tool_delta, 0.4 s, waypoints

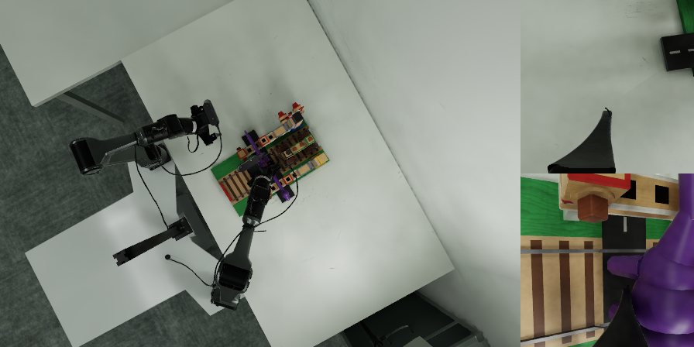R 27 1244 81, 13 87 48, 78 -39 49, 52. L -166 1195 229, 45 87 20, 39 0 -92, 77. Camera 1331, 0 100 4, 100 0 0

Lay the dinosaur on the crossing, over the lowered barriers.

R500503502498501499459 L500500500500500500501
